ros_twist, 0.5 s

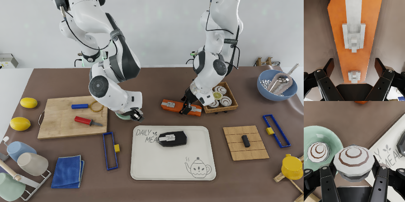R 557 -94 103, -26 30 -92, 74 68 1, 60. L 460 143 17, -8 -33 -94, 97 -26 1, 86. Camera 1044 -44 891, -58 3 -81, 3 100 1

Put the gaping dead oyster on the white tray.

right_twist: {linear: {x: 0.092, y: 0.054, z: -0.048}, angular: {x: 0.00, y: 0.01, z: -0.04}}
right_gripper: {position: 0.020}
left_twist: {linear: {x: 0.000, y: -0.001, z: 0.000}, angular: {x: 0.00, y: 0.00, z: 0.00}}
left_gripper: {position: 0.085}
